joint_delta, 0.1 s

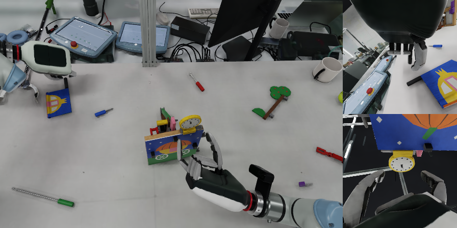R joints 19 -88 113 -150 -89 -264, 446 -121 246, 85 19 50, -20 98 -3, 72, tips 32 90 211, 32 175 208, 11 102 144, -14 105 142, -31 108 141. L joints -66 -138 -51 -16 136 -225, 835 370 67, 30 5 -95, 27 -96 4, 23, tips -28 102 209, -31 138 211, -15 98 148, 10 103 143, 26 109 141. Camera 189 -13 804, 52 -6 -85, -5 -100 4

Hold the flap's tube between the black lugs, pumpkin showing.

R500500500500500500506t500501500i500499500 L494502505508520488507t500500500i500499500r500500500l500500500
